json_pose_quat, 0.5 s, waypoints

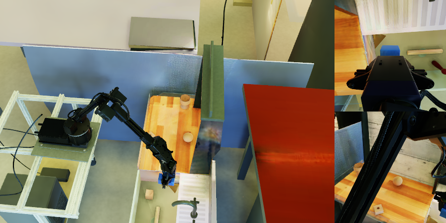R 357 -124 131, 2 0 -100, -4 -100 0, 30. Camera 432 -733 1310, -7 62 -78, 99 12 0
{"arm": {"position": [0.357, -0.124, 0.131], "rotation": [0.002, 1.000, -0.021, 0.008], "gripper": 0.030}}

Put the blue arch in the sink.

{"arm": {"position": [0.356, -0.132, 0.026], "rotation": [-0.001, 1.000, 0.005, 0.002], "gripper": 0.019}}
